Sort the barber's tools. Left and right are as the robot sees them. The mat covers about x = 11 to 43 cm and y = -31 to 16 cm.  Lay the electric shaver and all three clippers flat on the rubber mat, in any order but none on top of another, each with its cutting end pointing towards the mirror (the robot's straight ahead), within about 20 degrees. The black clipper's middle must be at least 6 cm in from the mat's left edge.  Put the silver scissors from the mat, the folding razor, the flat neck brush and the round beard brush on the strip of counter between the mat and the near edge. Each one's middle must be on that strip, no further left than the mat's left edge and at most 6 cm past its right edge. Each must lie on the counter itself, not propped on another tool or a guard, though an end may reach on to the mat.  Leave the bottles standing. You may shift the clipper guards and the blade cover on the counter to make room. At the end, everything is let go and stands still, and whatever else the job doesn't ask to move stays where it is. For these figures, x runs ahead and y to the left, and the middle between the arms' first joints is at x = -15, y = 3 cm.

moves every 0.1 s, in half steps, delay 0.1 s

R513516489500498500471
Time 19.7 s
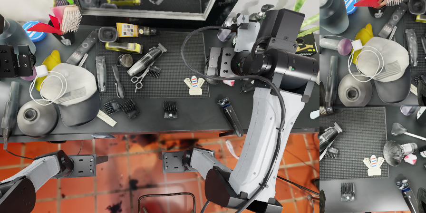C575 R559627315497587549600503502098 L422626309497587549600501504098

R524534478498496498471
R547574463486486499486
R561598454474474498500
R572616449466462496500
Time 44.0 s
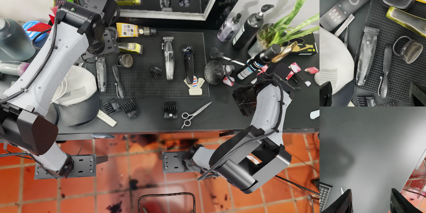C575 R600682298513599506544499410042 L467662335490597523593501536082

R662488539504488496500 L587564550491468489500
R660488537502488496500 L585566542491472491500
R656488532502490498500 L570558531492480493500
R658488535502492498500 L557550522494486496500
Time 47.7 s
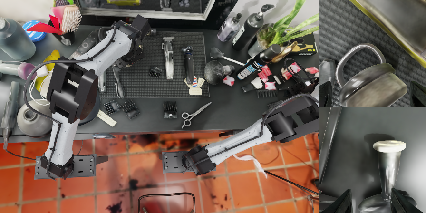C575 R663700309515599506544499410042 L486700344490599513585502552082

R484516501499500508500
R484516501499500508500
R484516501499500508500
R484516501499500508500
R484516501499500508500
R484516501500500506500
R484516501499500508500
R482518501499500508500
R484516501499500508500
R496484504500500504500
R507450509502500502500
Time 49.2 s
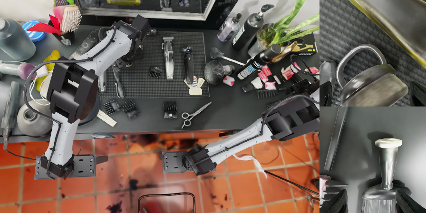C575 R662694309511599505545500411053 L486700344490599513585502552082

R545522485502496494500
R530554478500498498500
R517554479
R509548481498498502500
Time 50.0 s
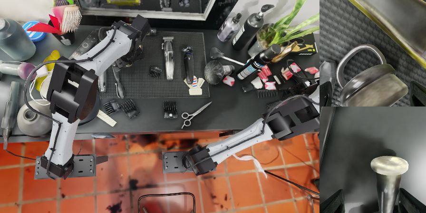C575 R665704309509599505547500412058 L486700344490599513585502552082

R521494487
R519494489
R515494493
R510492501
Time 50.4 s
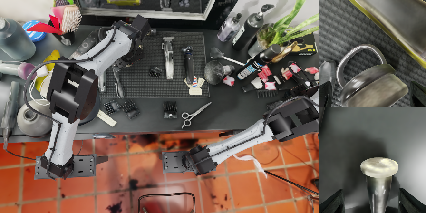C575 R666704307509599505547500412058 L486700344490599513585502552082

R508490505
R508490505
R504492504
R502494502
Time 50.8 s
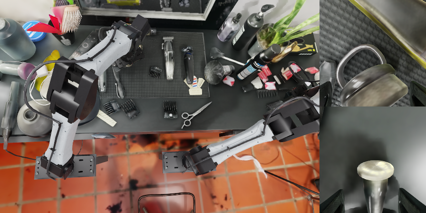C575 R667704307511599505547500412058 L486700344490599513585502552082

hold
hold
R500498502500500500460 L500500500500500500460
R500500502500500500460 L500500500500500500460
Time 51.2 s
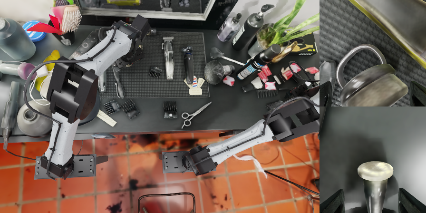C575 R667703307511599506547500412048 L486700344490599513585502552072

R500500502500500500463 L500500500500500500460
R498500500500500500481 L500502498500500500460
R498502500500500500482 L500502498500500500460
R498502500500500500482 L500502498500500500460
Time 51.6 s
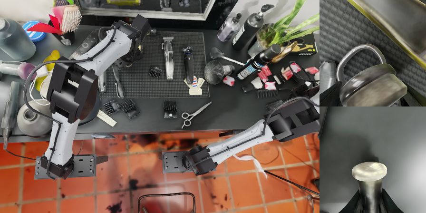C575 R667703307511599506547500412019 L486700344490599514585502552059

R504474504502500498482 L504474506504500496490
R508448507502500494490 L509446515508500495490
R500434504502500494490 L509432513508500495490
R486436499502500498490 L509424509508500495490
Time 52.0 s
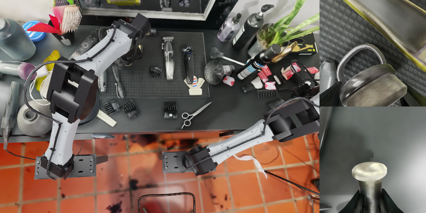C575 R668700307512599506547500412019 L487698345490598515585501552059

R445444490500498500490 L509438483502504496490
R414436490502494494490 L513446461500508498490
R375434486505490492490 L533454432502530498490
R350438490505484492490 L545466403500550498490
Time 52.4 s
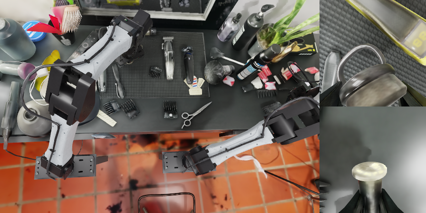C575 R659698303509600505548500412019 L488692342490598515586501550059

R334454489504480494490 L554480385500570500490
R333472485502480496490 L558486382500580500490
R333480481502480498490 L556488377498586500490
R335480479502482498490 L554490377498588500490
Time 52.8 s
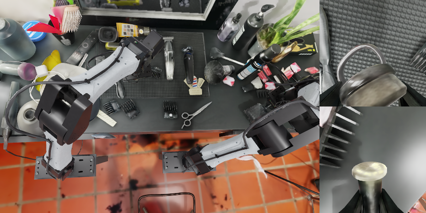C575 R632694301510599507557500418019 L498689325495598518598501519059

R337480479502482496490 L554490377498590500490
R339484479504484496490 L554492377498590500490
R341492479504486496490 L549512389498576500490
R341500477502488496490 L543530403498562498490
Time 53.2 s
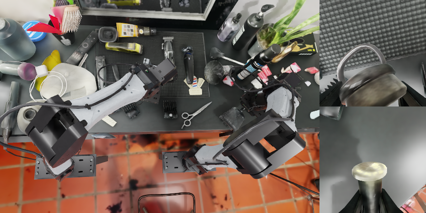C575 R604692297509599509567500426019 L508689305503598518597501475059

R383532480 L518552435496540502490
R429562483500502498490 L499562462494522504490
R469566482496508500490 L491552481494510504490
R481556479492508501490 L489548487494506504490
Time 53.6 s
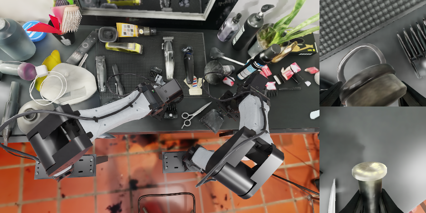C575 R586697297509599513572502430019 L514695296508598517590500456059

R491534483494506500490 L487540487494504506490
R493518484494504498490 L487530487492504505490
R493508485 L487524489494504506490
R495508488 L489522489494504504490
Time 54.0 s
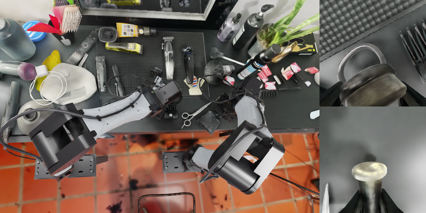C575 R585702296508599512570503429019 L514698296508598517589500455059

R495508488 L489522489494504504490
R495508486 L487522489494504506490
R497504488 L491518489494502504490
R500500494 L494510494
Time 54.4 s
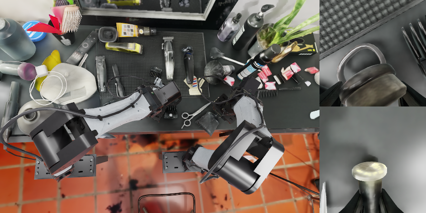C575 R585703295508599510570501428019 L513700295507598516589501454059

L496504496
hold
hold
R500498498500498500514 L498500500500500500514
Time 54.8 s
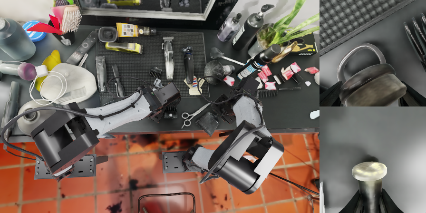C575 R585703294509599509570500428019 L513700294507599515589501454059

R500498500500498500514 L498500500500500500514
R500496500500498500512 L498498500500500500512
R500494500 L500494502
R505476512506498498500 L511460509504500496500
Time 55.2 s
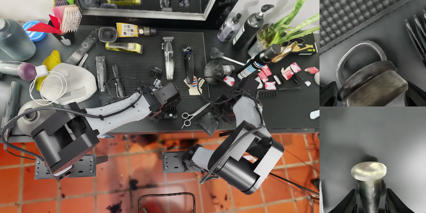C575 R585703294510599509570500428032 L512701294507599514589501453071

R513458523510500497500 L519426515507500492500
R515440523510500497500 L510382529507494490500
R514426525510500497500 L503348544511488487500
R513410523508498497500 L465364580511466485500
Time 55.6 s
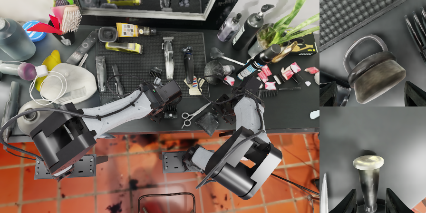C575 R585698294510599509570500428032 L511694294503599512589502454071

R511400519508500497500 L435400608511446485500
R503396508510500495500 L404448622507430492500
R496396498510500495500 L396474619502424496500
R485418481508498497528 L396482615502424498475
